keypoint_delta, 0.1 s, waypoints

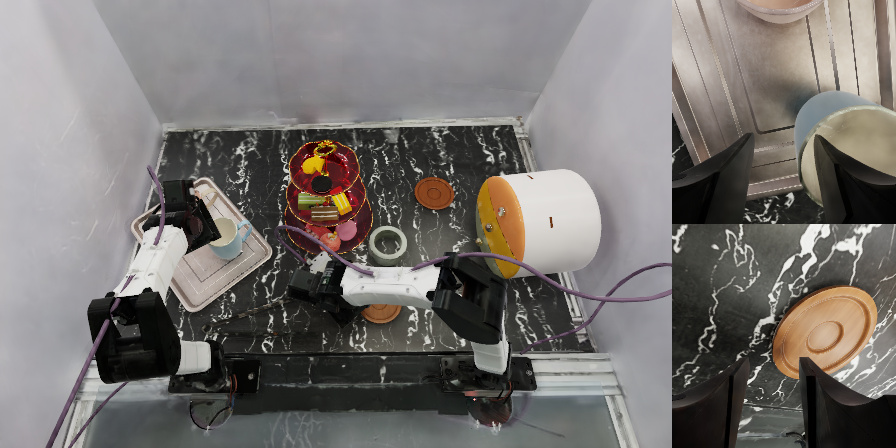R 25 926 308, 12 93 35, 77 -31 56, 40. L -353 869 466, -24 84 49, 86 -4 50, 46. Camera 965, -2 86 50, 100 3 0

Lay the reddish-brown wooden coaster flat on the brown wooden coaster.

R512518495523500497513498493 L498501495497502501490498495
